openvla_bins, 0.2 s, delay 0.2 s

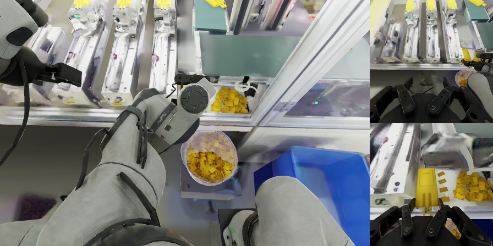R 17 -84 765, -1 -8 100, 100 6 2, 69. L -303 -101 432, -4 2 100, 100 3 4, 88. Camera 719, 2 -48 -88

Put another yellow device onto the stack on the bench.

127 128 132 127 128 127 159 128 128 128 128 128 128 255
